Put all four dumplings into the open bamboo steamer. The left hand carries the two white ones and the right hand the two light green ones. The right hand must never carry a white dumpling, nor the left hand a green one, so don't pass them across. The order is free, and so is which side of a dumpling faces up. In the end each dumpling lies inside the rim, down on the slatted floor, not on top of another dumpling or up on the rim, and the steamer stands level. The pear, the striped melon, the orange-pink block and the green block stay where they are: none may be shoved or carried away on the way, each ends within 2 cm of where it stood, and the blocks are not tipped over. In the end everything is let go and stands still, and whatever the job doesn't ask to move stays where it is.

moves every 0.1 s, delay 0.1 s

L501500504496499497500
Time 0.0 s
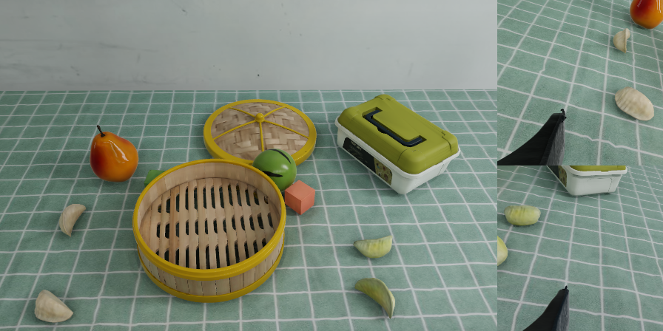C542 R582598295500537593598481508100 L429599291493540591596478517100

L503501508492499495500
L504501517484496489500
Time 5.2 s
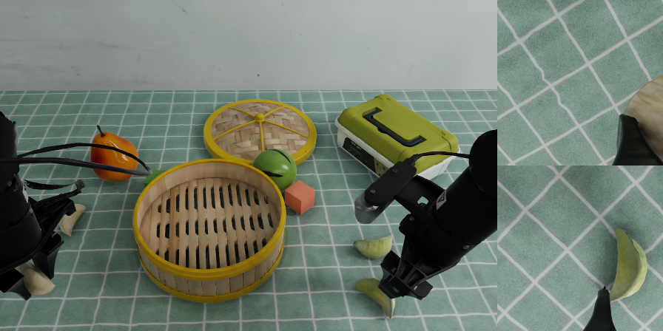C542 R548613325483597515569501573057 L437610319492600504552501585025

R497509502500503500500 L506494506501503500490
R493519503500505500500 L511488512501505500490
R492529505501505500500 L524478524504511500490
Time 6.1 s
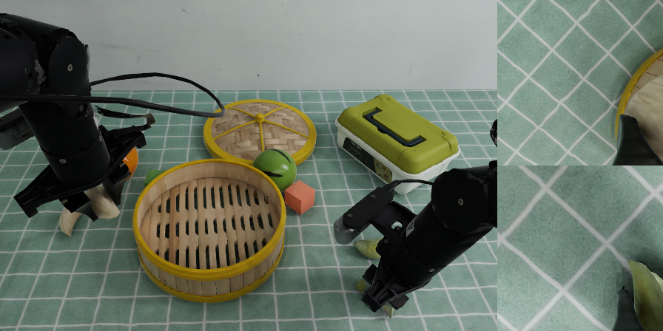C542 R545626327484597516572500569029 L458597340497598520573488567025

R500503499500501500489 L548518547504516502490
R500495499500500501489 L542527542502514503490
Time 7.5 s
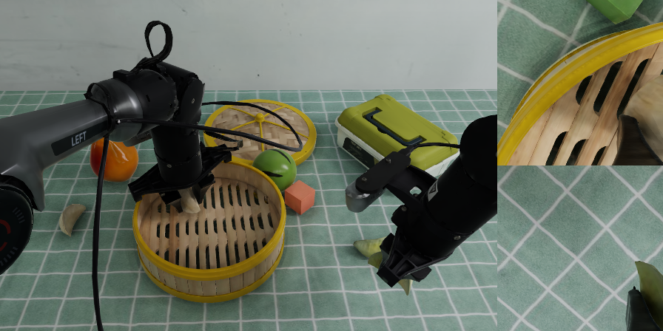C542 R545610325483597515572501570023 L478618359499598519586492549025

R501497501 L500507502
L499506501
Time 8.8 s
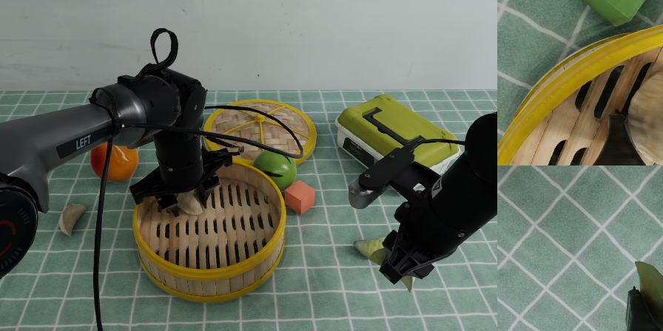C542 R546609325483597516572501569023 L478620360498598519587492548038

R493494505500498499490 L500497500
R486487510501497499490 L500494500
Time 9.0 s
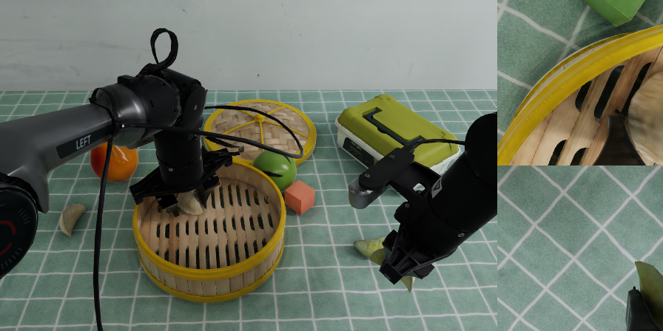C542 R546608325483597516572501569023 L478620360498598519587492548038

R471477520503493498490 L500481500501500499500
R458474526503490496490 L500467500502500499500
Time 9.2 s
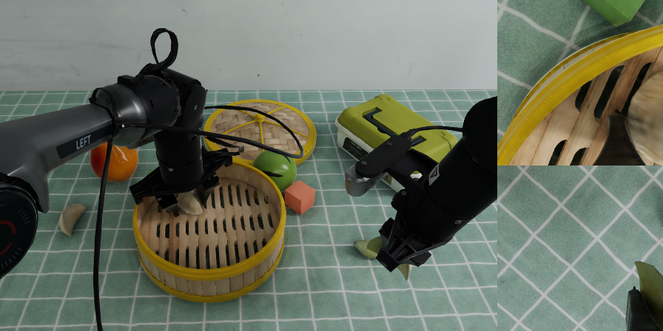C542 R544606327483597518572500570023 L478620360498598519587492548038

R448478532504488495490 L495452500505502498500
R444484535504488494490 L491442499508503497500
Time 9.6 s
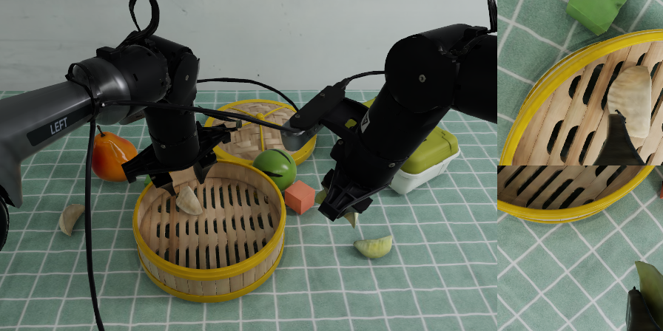C542 R526596340484596523561491578023 L477606360500597526589488545038

R443513537506490495490 L442475495500521505507
R442519537508490496490 L435495494495524507507
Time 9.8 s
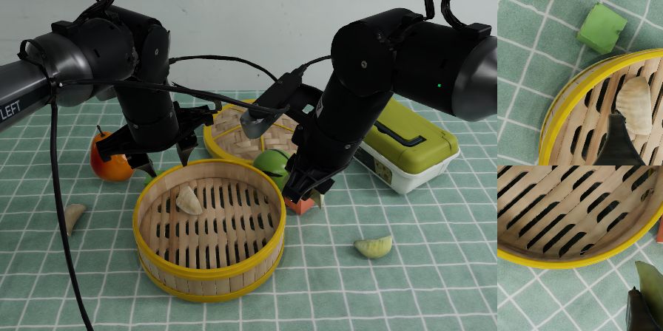C542 R517595347485596526556487582023 L470599361501595530593488536039

R446527534508491497490 L432517491490526508513
R451533530508492498490 L432530490488526508510
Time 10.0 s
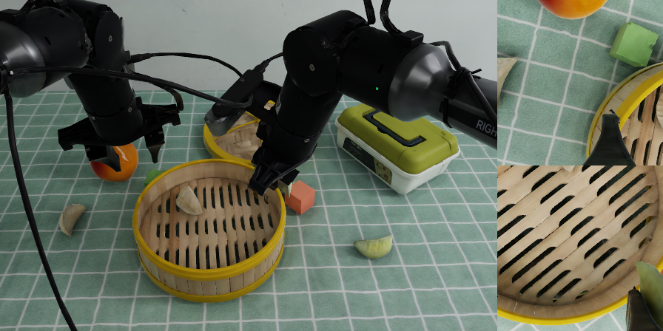C542 R507598353485594530552482584023 L459599360501596527597493524046

R466538521504495497490 L436535490488525505507
R477539514501496496490 L440537491489524503500
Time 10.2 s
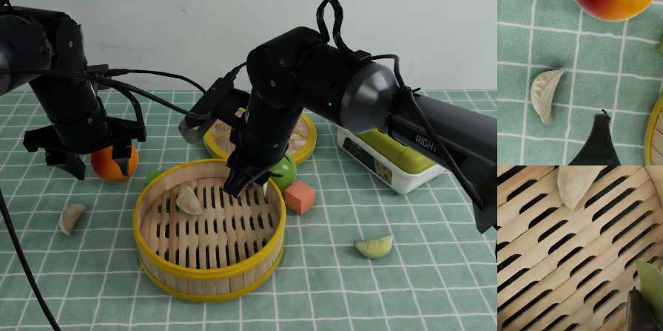C542 R500603358485594532548478585023 L447603359499598521600499510054

R487537507499498497490 L454531494492519501500
R492535503498499497490 L467524496496514500500
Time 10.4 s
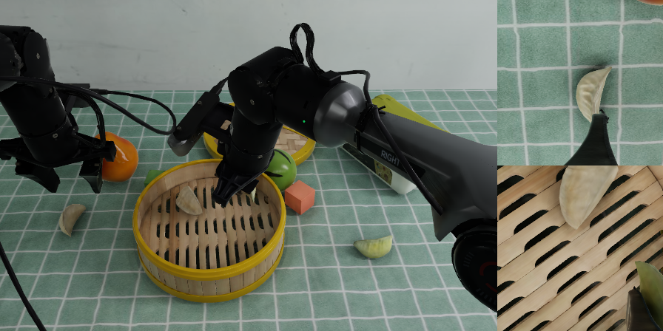C542 R498608360487594533547477585023 L439608357499599516600501500055

R495528500 L484513499499507499500
R495522500 L495505500500503498500
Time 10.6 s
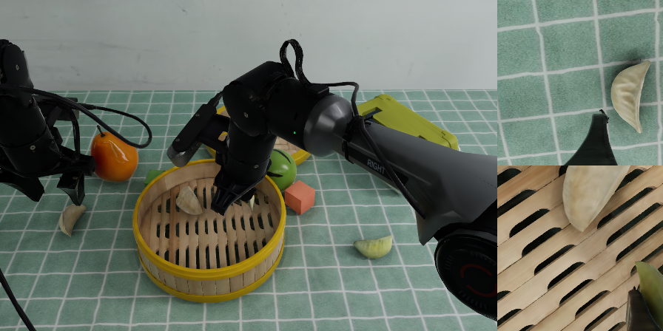C542 R497614360489594531546477586023 L432613356500599512599502489055

R494514499
R495512498
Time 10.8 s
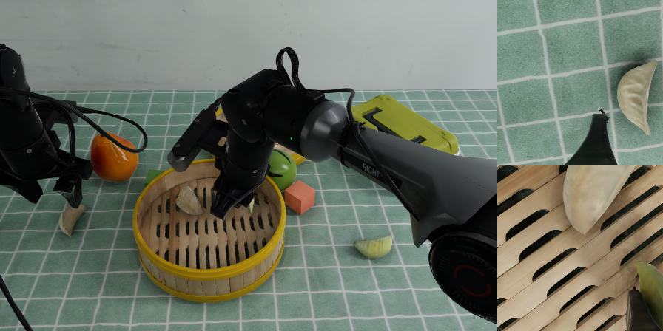C542 R497616361489594531546477586023 L431614356500599512599501487055

R496511497
R497511497
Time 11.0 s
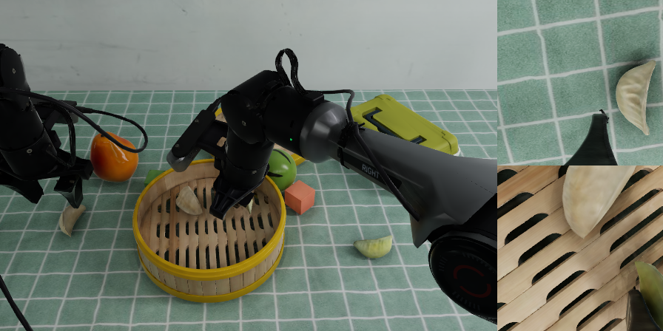C542 R497616361488594532546477586023 L431614356501599512599501487055

R497511497
R497511497
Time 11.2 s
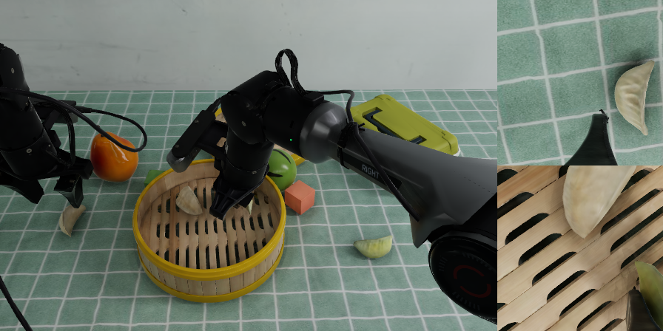C542 R497616361488594532546477586023 L431614356501599512599500487055

R497509498
R498506498
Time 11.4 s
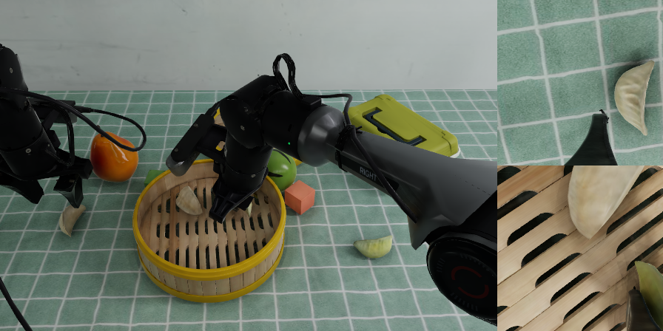C542 R496618360489594531546477586023 L431614356502599512599500487055

hold
hold
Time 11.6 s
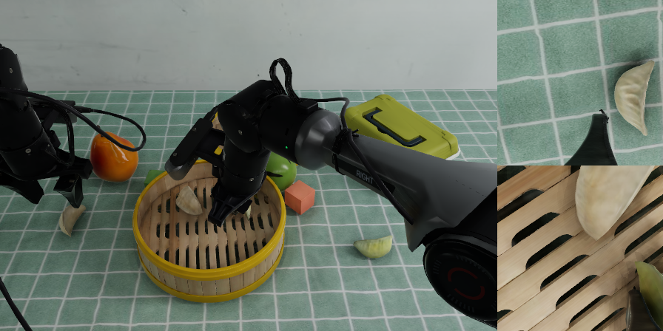C542 R496619360489594531545477586023 L431614356502599512599500487055

hold
hold
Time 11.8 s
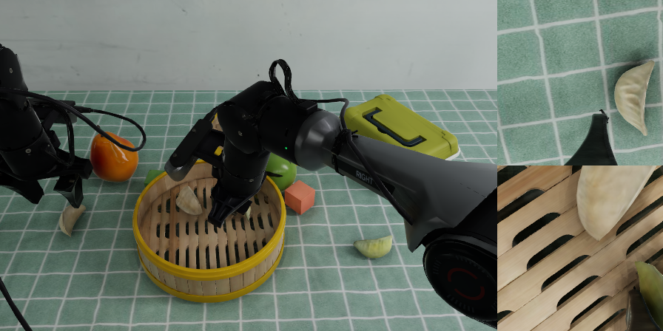C542 R496619360489594531545477586023 L431614356502599512599500487055

R500499501500500500517 L500511500
R500499501500500500517 L500522500
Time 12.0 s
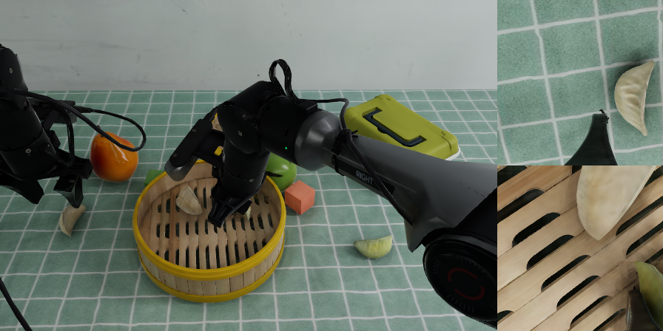C542 R496619360489594531545477586025 L431614356502599512599500487055

R500495500500500500511 L500533501
R500491500 L501538502
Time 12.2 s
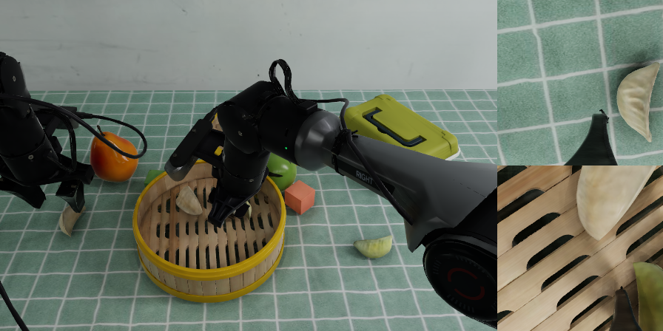C542 R496619360489594531545477586038 L431616356502599512599500488055

R500476501502500502500 L501532503501500500492
R500462500503499503500 L501524504501500500492
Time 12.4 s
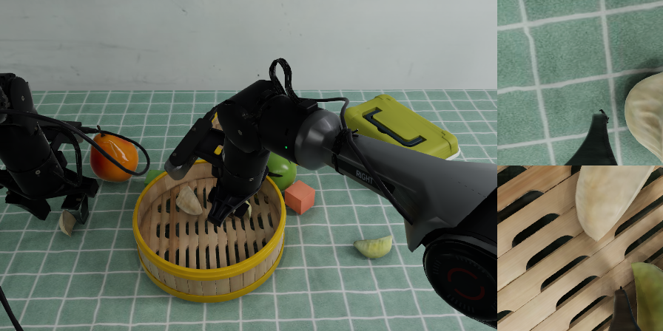C542 R496619360489594531545477586038 L431623356502599511599499488055

R511450497504495503500 L501512503501501500460
R520442494505491502500 L501505502501501500462
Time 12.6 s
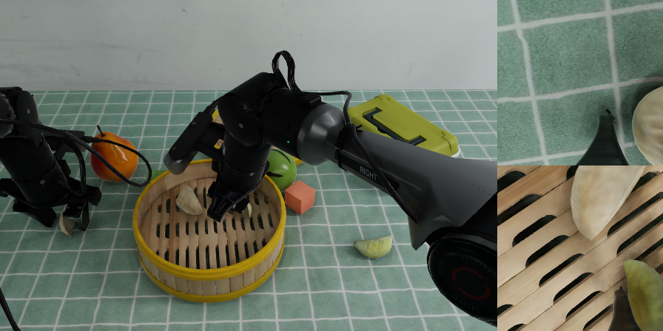C542 R496616360488594532546477586038 L431627357502599512599500488048

R539451486502484497500 L502505499500501500477
R556466481498480492500 L502505498499500500488
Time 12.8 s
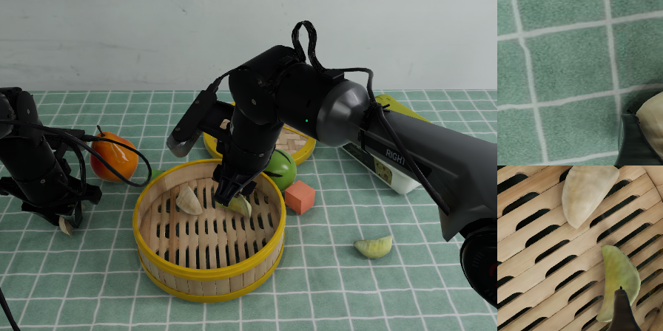C542 R497607360485593535542474587038 L431627358502599513599500487024

R567485477494476489509 L502499498499500500488
R571496475491474489509 L501492497499500500488
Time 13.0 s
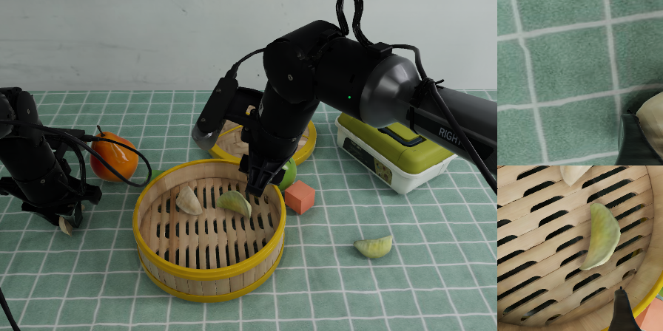C542 R508599357485593533529472592040 L431627358502599513599500487024

R571511473489473490513 L501475496
R571521472487473491508 L501458495
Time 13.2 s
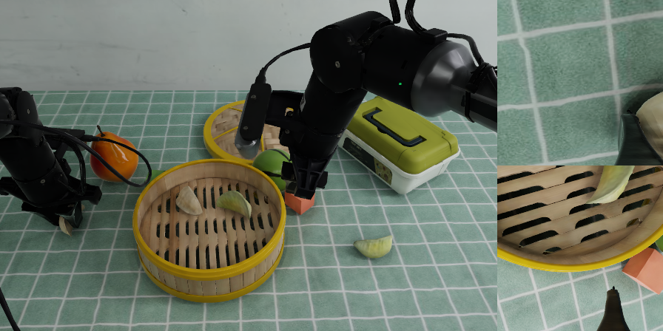C542 R520599353487596526514476596049 L431627357502599513599500487024

R568529472487474493505 L501448496
R565533473488476495500 L500446497
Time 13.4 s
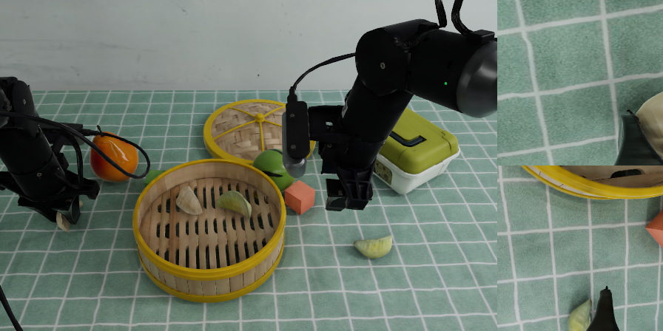C542 R532603350489598518499482598055 L431622357502599512599499487024

R550527478492481498500 L500463498
R536519485495486501500 L499478498
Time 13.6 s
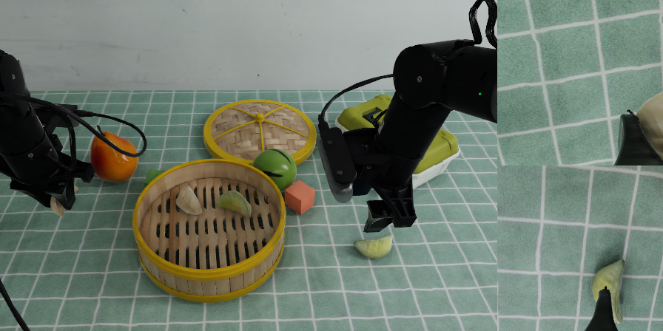C542 R543609345491599509486490598056 L432614357503599513599499486024

R517508493499492502500 L499488498
R506500497500496502500 L499491499
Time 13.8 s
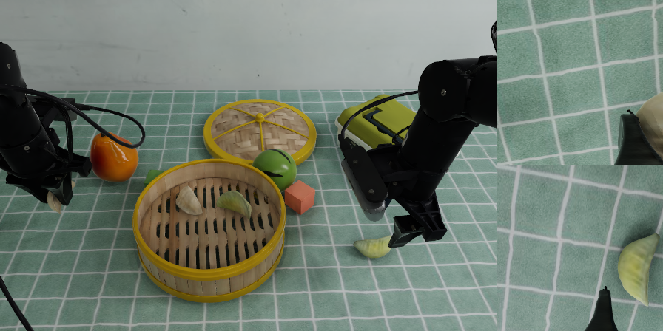C542 R549613343491599505479493597056 L432613356503599512599499486024

R500497499 L499491500
R499496499 L499491500
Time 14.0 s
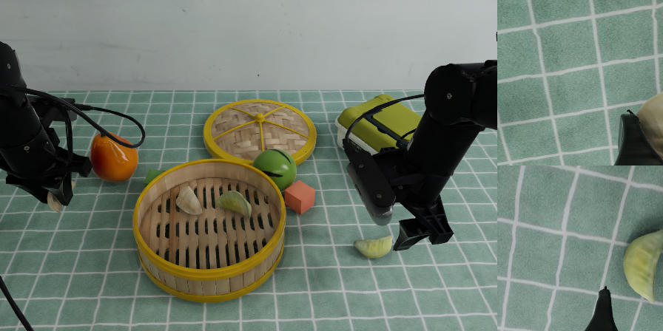C542 R550613343491599505477493597056 L432613356503599512599499486024

R499496499 L499492500
R499496499 L499494500
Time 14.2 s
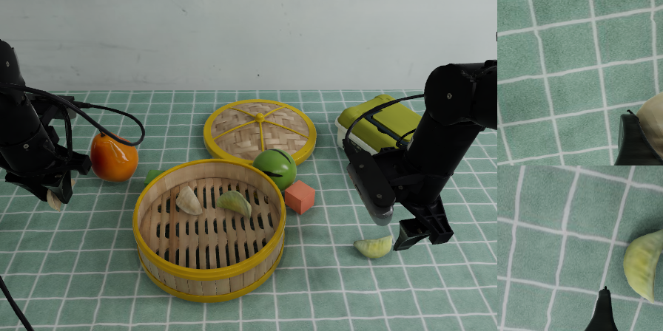C542 R550613343491599505477493597056 L432611356503599513599499487024

R500497499 L499497500
R500498499
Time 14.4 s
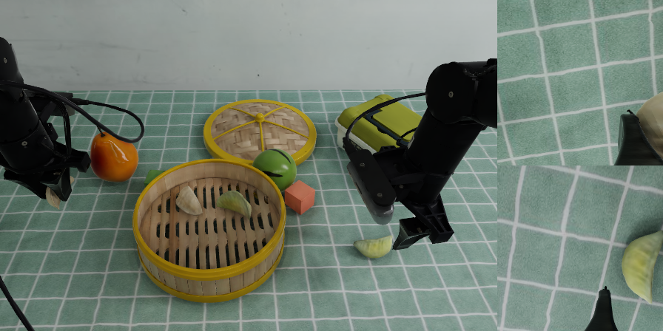C542 R550613343490599505476492597056 L432611356503599513599499487024

hold
hold
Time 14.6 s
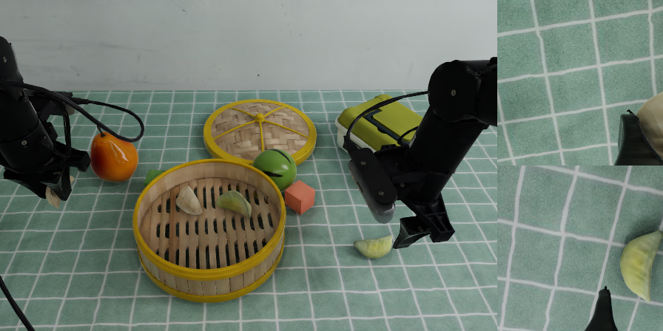C542 R550612343489599506477492597056 L432610356503599513599499487024

hold
R499511501497504504500 L509493498501502501490
R498522504495509508500 L519486495502503501490
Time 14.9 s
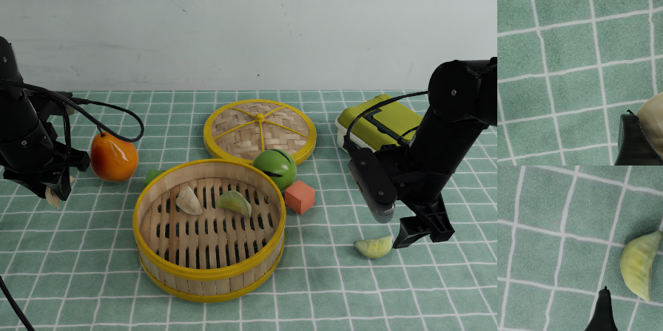C542 R549612343489599506477492597056 L432610356502599513599499487024

R496533505494509508500 L539478489504507502490
R495542505494507506500 L556475484505510502490
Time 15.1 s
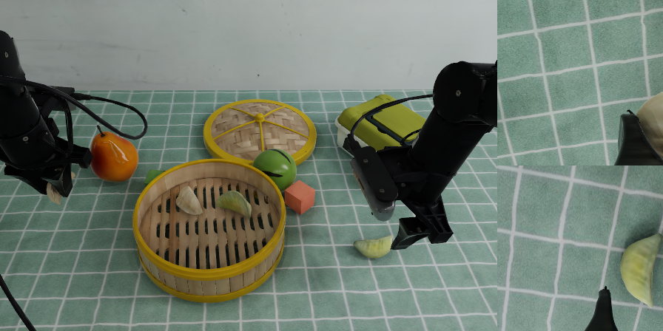C542 R549615343484599504482493598056 L434607356502599515599501486024

R494538503496503503492 L568484480503513503490
R495531501498501502492 L572493478501513503490
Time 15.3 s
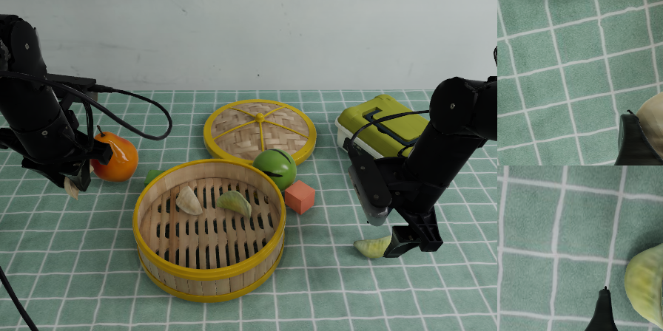C542 R548621344481598502486496599054 L444602354501598518598502479024

R497519501499500501460 L572502477500513504490
R498511501499500500463 L570506477500513504490
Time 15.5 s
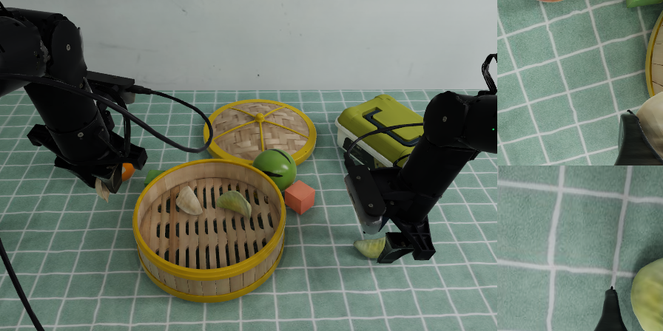C542 R548624344480598501487496599042 L456600351501598519596504472024

R499507500499500500477 L560515479498511505490
R499507500499500499488 L550523482497510505490
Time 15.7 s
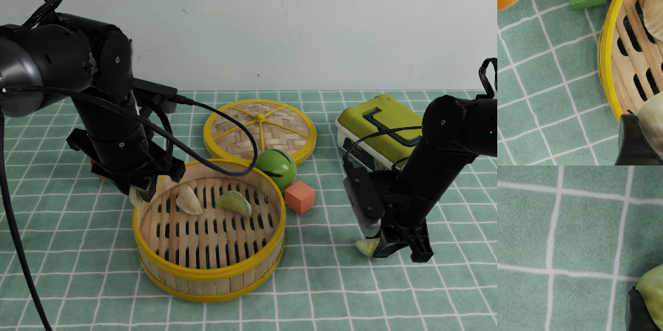C542 R548625344480598501487496599024 L465601348501598520594506466024

R500500500499500499488 L530533489494506505490
R500493500499500500488 L515538495492503505490
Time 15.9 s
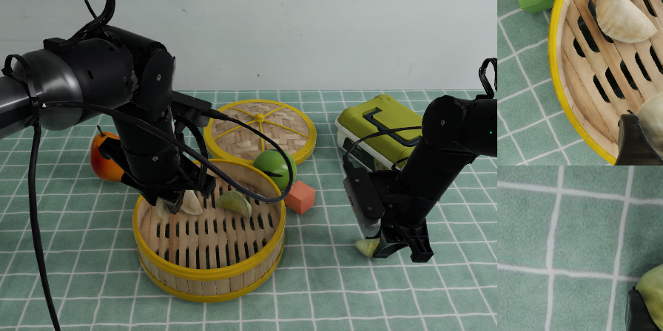C542 R548625344480598501487496599024 L476604344499598518591508460024

R502475500 L506539499494501504490
R504459501 L502539499495500503490
